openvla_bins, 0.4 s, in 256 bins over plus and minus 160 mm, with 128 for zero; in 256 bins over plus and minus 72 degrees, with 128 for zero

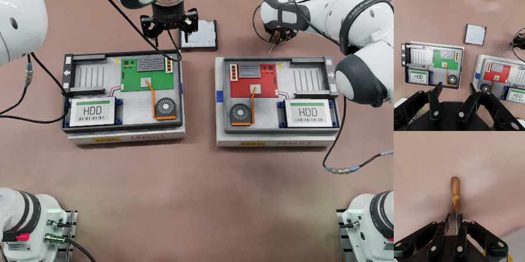R 312 -363 1237, 1 35 94, 88 45 -17, 27. L -68 -245 852, 0 36 93, 98 -16 7, 75. Camera 1042, 0 -35 -94

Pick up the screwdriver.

128 128 127 127 128 128 0 128 128 128 128 128 128 217
